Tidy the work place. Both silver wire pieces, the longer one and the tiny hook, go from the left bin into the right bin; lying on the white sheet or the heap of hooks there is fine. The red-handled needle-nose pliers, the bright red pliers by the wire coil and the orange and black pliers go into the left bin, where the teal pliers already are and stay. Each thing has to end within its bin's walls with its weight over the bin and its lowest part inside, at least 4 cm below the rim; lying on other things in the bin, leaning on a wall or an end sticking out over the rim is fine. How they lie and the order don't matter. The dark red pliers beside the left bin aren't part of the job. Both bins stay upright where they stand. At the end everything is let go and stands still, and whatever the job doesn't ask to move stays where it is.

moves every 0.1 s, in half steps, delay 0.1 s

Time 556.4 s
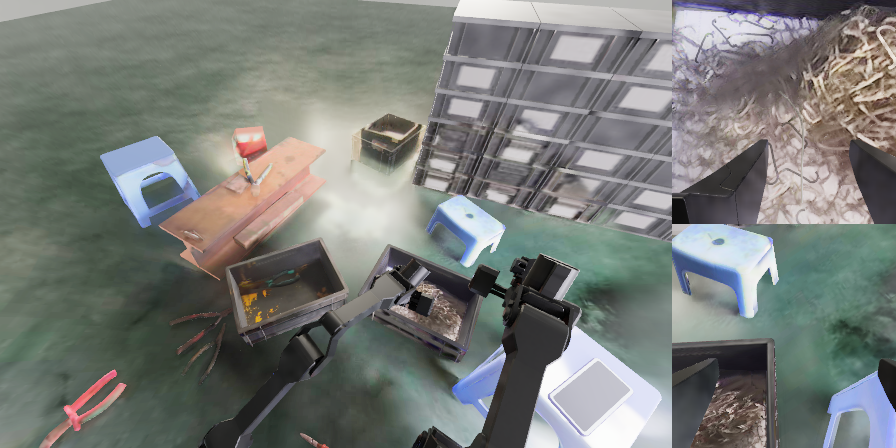C546 R603642337545562564582498443086 L556710370534583543587490451044

hold
hold
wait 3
L491454506502494494500
L471376509503486482500
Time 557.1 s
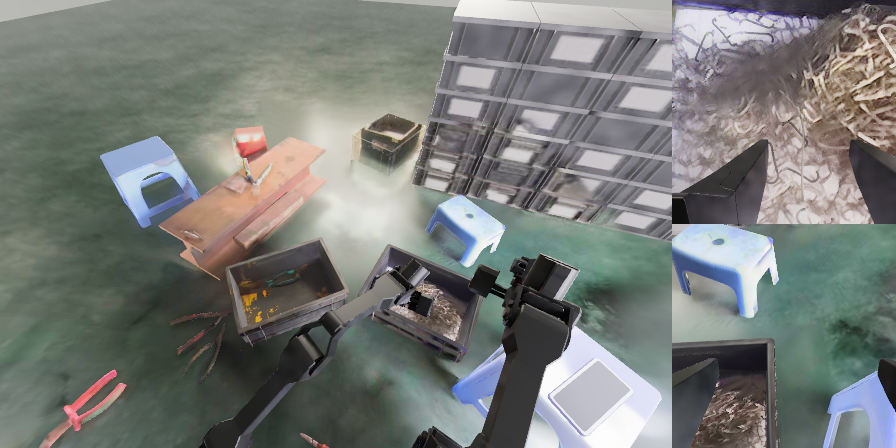C546 R603642337545562564582498443086 L556709370534583543587490451044

L463352507503484480500
L478412504501490488500
L494482501
L502512497
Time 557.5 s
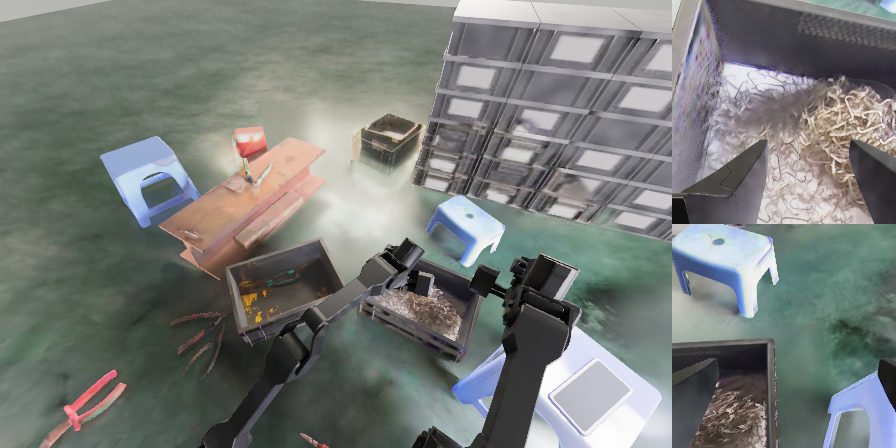C546 R603642337545562564582498443086 L551686373539578549589482459044

L500506500
hold
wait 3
L480500507496498502500
L425496522485490504500
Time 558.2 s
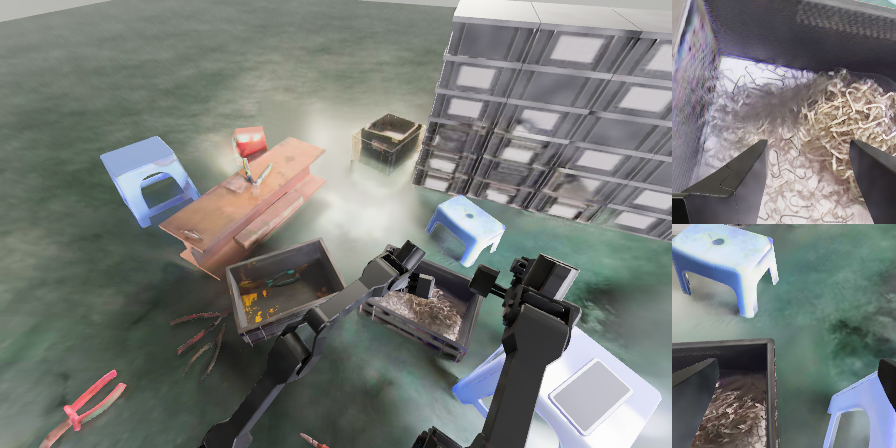C546 R603642337545562564582498443086 L551688372538579548589482458044

L355488536473478507500
L300480533463470507500
L274474511455464504500
L279470485453462500500
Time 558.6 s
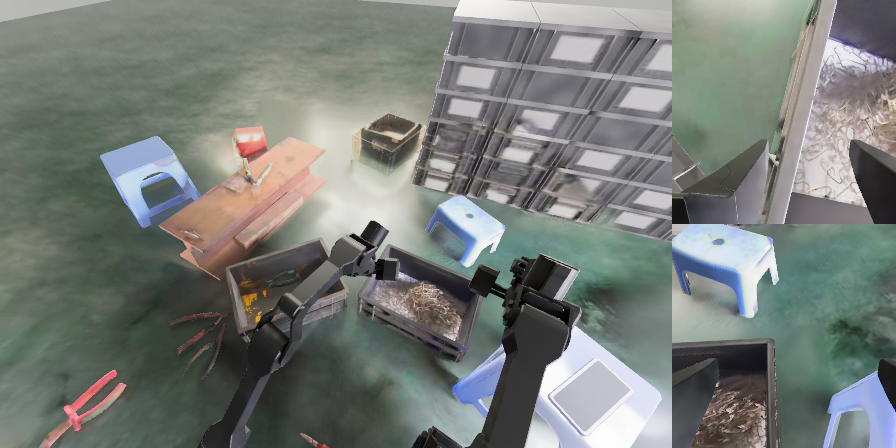C546 R603642337545562564582498443086 L521685377527589536595480477044

L304466464455462497500
L349470457465468494500
L411480465478480494500
L467492484491492499500
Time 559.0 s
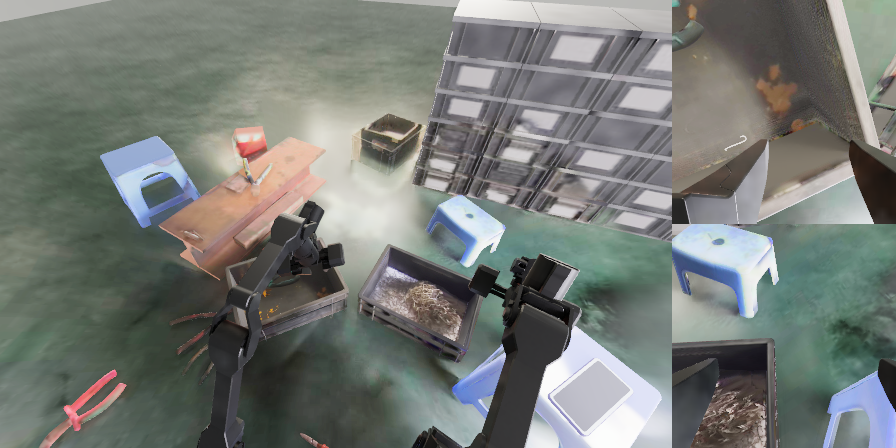C546 R603642337545562564582498443086 L485678371523596517597475507044

L495498496
hold
hold
hold
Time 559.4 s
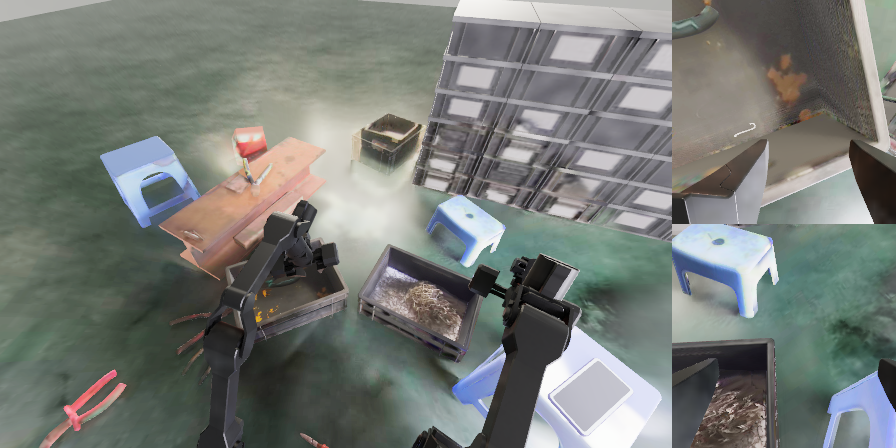C546 R603642337545562564582498443086 L483677370523596515596475510044

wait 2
L491556491480492503500
L471668462439476512500
L447746420404462524500
L450704412415466522500
L475590450460484511500
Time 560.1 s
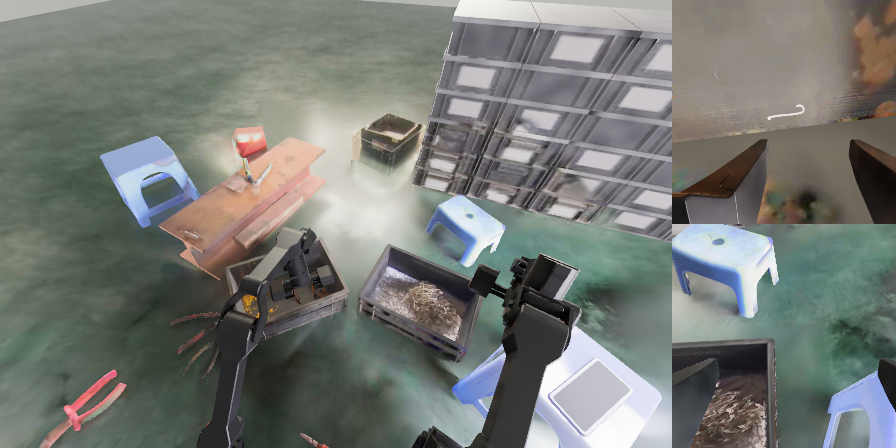C546 R603642337545562564582498443086 L476709359513596476594495533044

L497514490493498502500
L503498502
hold
hold
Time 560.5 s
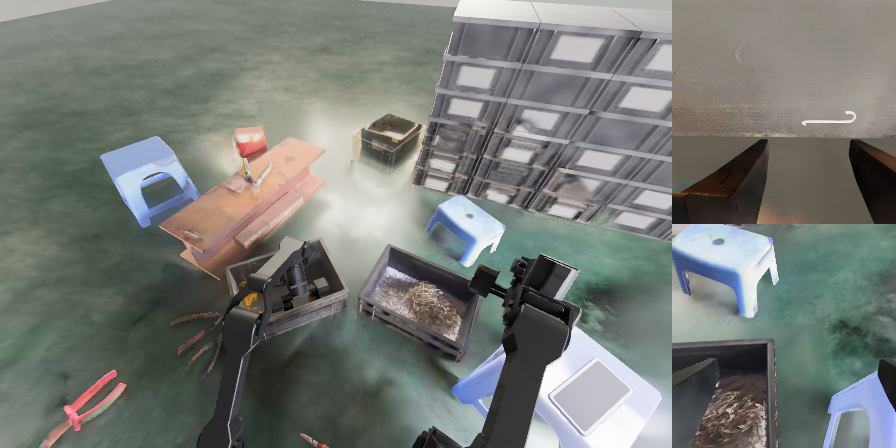C546 R603642337545562564582498443086 L474715356511594468593502537044

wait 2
L503508492
L508516486
L507516488
L502514497
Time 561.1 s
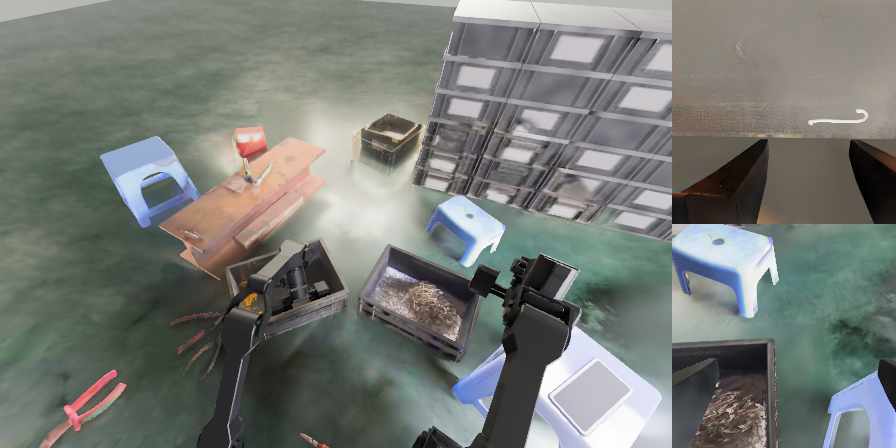C546 R603642337545562564582498443086 L475717354511594467593502537044

L500514500
L501514496
L501508498
L500504500
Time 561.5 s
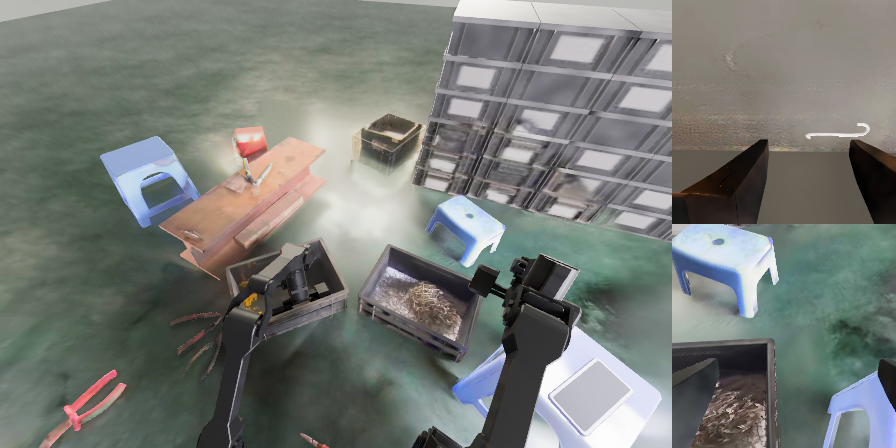C546 R603642337545562564582498443086 L475720354511594468593501537044

L499502502
L497502508
L495500514
L493500517
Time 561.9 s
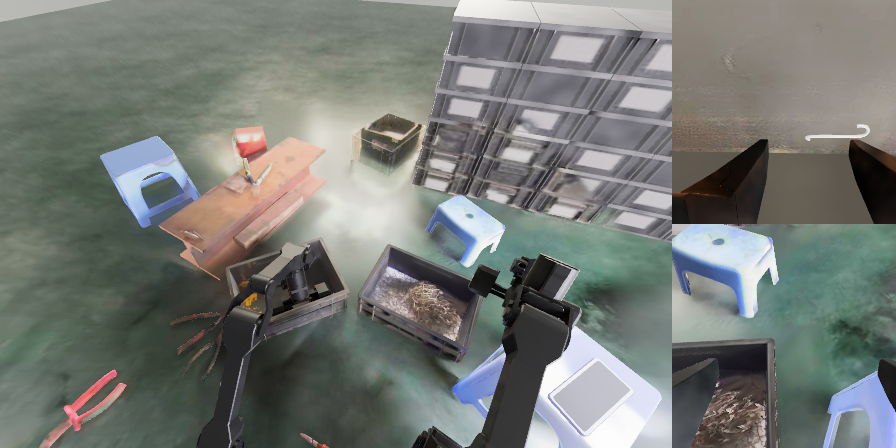C546 R603642337545562564582498443086 L475720354511594467593502537044

L491502516
L491500516
L491500516
L488500513
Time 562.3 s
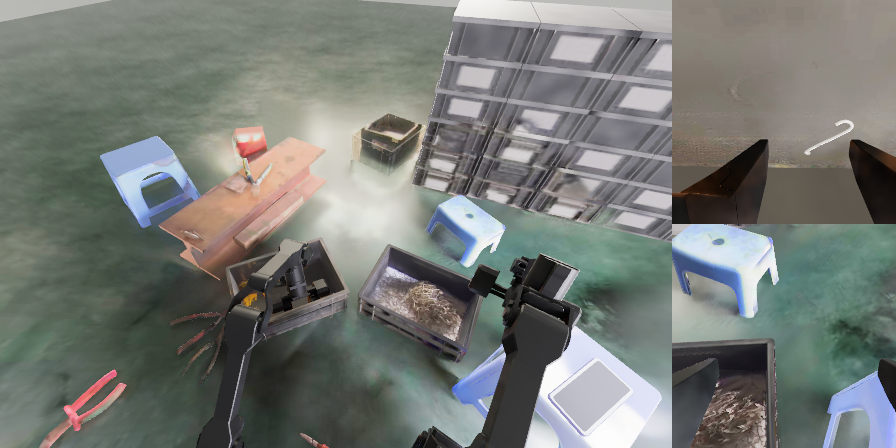C546 R603642337545562564582498443086 L473720358512594467593501537044

L486500512
L486502512
L486500512
L485502511
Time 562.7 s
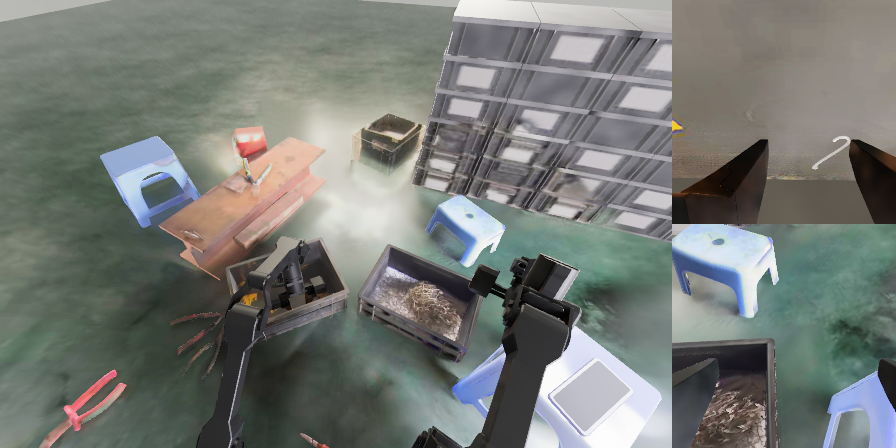C546 R603642337545562564582498443086 L471720360512594467593501537044

L486502509
L484502508
L484500508
L491500506
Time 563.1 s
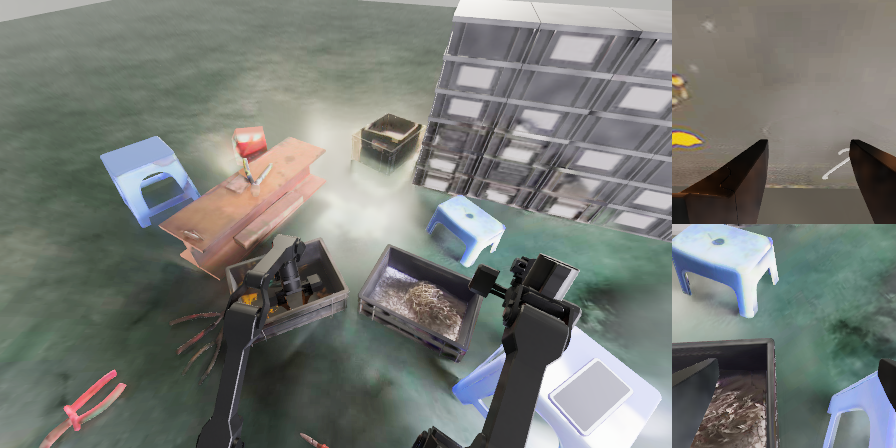C546 R603642337545562564582498443086 L468720362512594467593501537044

L496492502
L500484500
L501478496
L503472492
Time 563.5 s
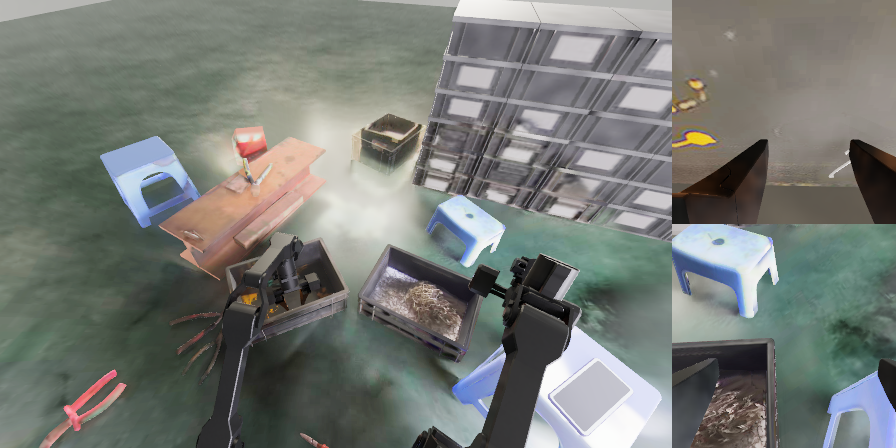C546 R603642337545562564582498443086 L467719362512594467593501537044

L504472491
L502482494
L501494498
hold
